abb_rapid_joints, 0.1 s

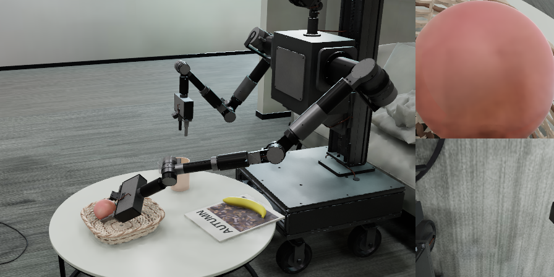R joints 121 -73 -85 -106 17 135 -1, 403 -416 120, 4 0 -100, 1 -100 0, 82. L joints -135 -100 120 -34 -44 25 7, 846 97 42, 65 -54 -53, -36 -84 40, 82. Camera 1035 1678 878, -32 -88 -34, -94 34 0
T_ROB_R: MoveAbsJ [120.7,-73.4,-84.6,-105.7,16.6,135.3,-1.3], vmax, fine, tool0;
T_ROB_R: g_MoveTo 81.9;
T_ROB_L: MoveAbsJ [-134.9,-100.2,119.6,-34.2,-43.8,24.6,7.1], vmax, fine, tool0;
T_ROB_L: g_MoveTo 82.0;

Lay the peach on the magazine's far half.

T_ROB_R: g_MoveTo 81.3;
T_ROB_L: MoveAbsJ [-135.3,-99.6,122.4,-33.5,-46.0,23.5,6.6], vmax, fine, tool0;
T_ROB_L: g_MoveTo 65.8;
